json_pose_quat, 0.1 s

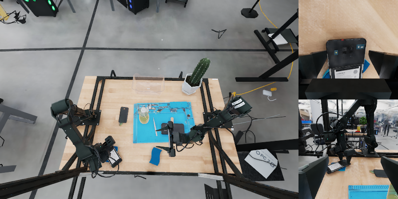R -169 -29 225, -2 100 0, 100 2 1, 79. L -213 310 25, 15 -17 -97, 63 -74 23, 80. Camera -247 24 929, 41 0 -91, 2 -100 1
{"right": {"position": [-0.169, -0.029, 0.225], "rotation": [0.504, -0.493, -0.508, -0.495], "gripper": 0.079}, "left": {"position": [-0.213, 0.310, 0.025], "rotation": [0.107, 0.933, 0.342, 0.043], "gripper": 0.080}}

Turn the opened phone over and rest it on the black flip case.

{"right": {"gripper": 0.080}, "left": {"position": [-0.211, 0.309, 0.022], "rotation": [0.065, 0.937, 0.343, 0.026]}}
